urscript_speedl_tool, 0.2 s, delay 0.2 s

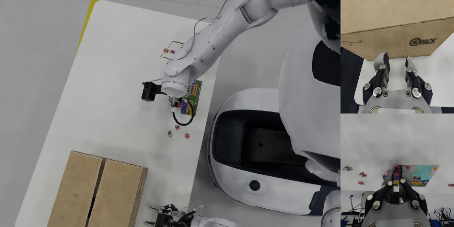R 23 948 281, 1 100 -2, 20 2 98, 12. L -63 855 -128, -90 38 20, 26 11 96, 41. Camera 968, 0 97 23, 100 0 0

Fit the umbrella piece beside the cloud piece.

speedl(in_tool([0.002, 0.000, 0.000, 0.00, 0.00, 0.00]), a=5) # right
rq_move(234) # right
speedl(in_tool([0.000, 0.000, 0.000, 0.00, 0.00, 0.00]), a=5) # left
rq_move(156) # left
